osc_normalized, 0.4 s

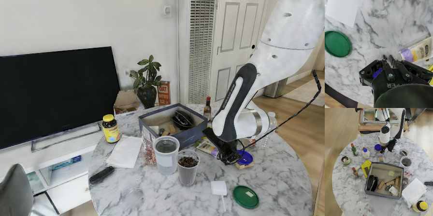R 454 1 13, 0 -1 -100, 91 -41 0, 20. Camera 247 571 577, 66 -60 -45, -69 -72 -5

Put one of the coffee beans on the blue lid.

[-0.008, -0.001, 0.017, -0.003, -0.008, -0.003, 0.73]
